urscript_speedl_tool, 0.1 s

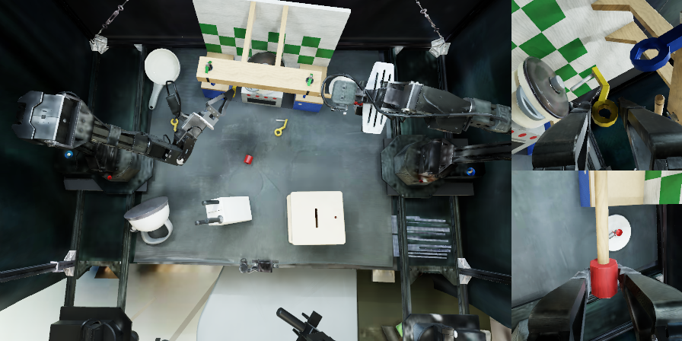R 248 748 312, -18 91 37, 13 -35 93, 23. L -77 801 355, 62 -12 77, 26 -90 -35, 23. Camera 1029, -1 98 18, 100 1 0

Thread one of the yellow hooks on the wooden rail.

speedl(in_tool([-0.003, -0.001, 0.003, 0.00, 0.00, 0.00]), a=5) # right
rq_move(255) # right
speedl(in_tool([0.045, 0.089, 0.034, -0.25, 0.25, -0.70]), a=5) # left
rq_move(255) # left
